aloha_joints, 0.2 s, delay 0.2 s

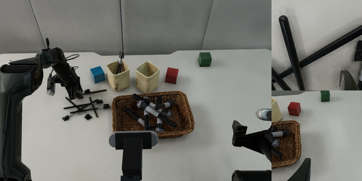R joints 0 -1 -30 -2 64 3, 108 -320 288, 86 -4 -51, -8 -100 -5, 101. L joints -4 139 -101 -17 54 -94, 470 222 16, 3 -25 -97, 99 14 0, 26. Camera -240 -1 834, 66 -2 -75, -3 -100 0
[-0.065, 2.418, -1.771, -0.296, 0.940, -1.636, 0.26, -0.003, -0.017, -0.518, -0.038, 1.109, 0.053, 1.00]

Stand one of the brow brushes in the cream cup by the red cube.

[-0.066, 2.421, -1.779, -0.311, 0.944, -1.631, 0.00, -0.003, -0.017, -0.518, -0.038, 1.109, 0.053, 1.00]
